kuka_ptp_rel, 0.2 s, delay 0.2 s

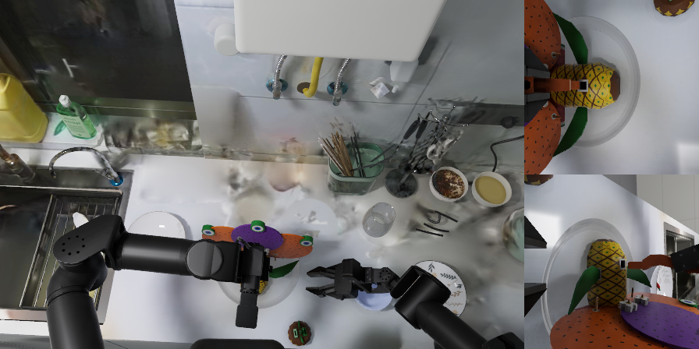R joints -36 -72 71 -102 -40 -12 42, 339 -178 48, 5 86 -51, 100 -7 -1, 34. L joints -81 28 -91 -121 -29 0 -91, 343 -16 154, 26 -2 -96, 5 100 0, 15. Camera 52 -26 1252, 45 0 -89, 5 -100 2

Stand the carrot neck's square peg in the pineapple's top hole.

R: GRIP(35.4)
L: PTP_REL {A1 -3.17, A2 -0.14, A3 -3.79, A4 -0.32, A5 1.24, A6 1.99, A7 2.93}
L: GRIP(0.0)
